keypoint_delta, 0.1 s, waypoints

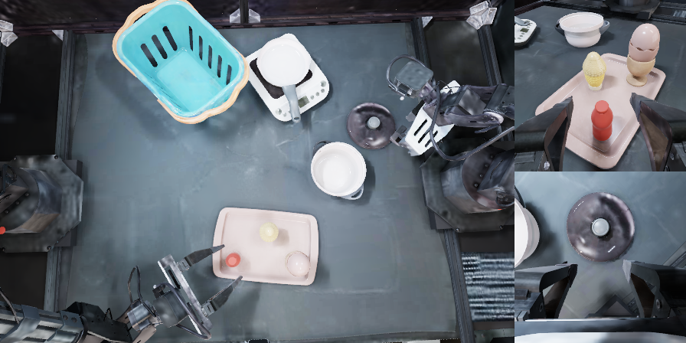R 312 653 225, -21 96 19, 67 0 74, 52. L -49 662 -49, 82 22 52, 54 -1 -84, 61. Camera 739, 1 98 20, 100 -1 0

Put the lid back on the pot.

R500504500506502502500501495 L499498501502502495498503503
